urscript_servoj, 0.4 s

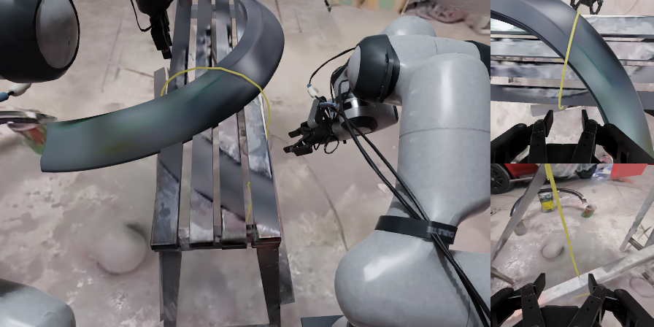R joints -9 59 -2 -95 78 128 -144, 654 -242 731, 27 73 -63, 93 -37 -3, 71. L joints -17 26 6 -88 -9 116 79, 677 112 1078, 3 -10 -99, -100 -4 -3, 50. Camera -128 -18 1605, 62 -7 -78, -7 -100 3
servoj([-0.1584, 1.0256, -0.0273, -1.6505, 1.3681, 2.2327, -2.5055]) # right
rq_move(51) # right
servoj([-0.2947, 0.4455, 0.1010, -1.5400, -0.1490, 2.0309, 1.3822]) # left
rq_move(112) # left

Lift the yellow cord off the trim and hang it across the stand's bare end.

servoj([-0.2092, 1.1426, 0.0064, -1.5249, 1.3860, 2.1642, -2.5641]) # right
rq_move(65) # right
servoj([-0.2859, 0.5343, 0.0909, -1.4003, -0.1414, 1.9520, 1.4419]) # left
rq_move(128) # left
